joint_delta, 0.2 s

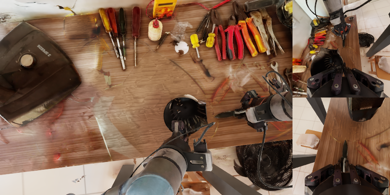R joints 83 -81 134 -139 -80 70, 405 -171 16, -5 18 -98, 97 24 -1, 23. L joints 33 -101 149 -169 -87 -150, 344 50 125, 32 -39 -86, -95 -15 -29, 5. Camera 384 170 741, 11 -1 -99, -1 -100 0

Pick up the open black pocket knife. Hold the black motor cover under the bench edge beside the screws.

R500500500500500500477 L507533511453498507495
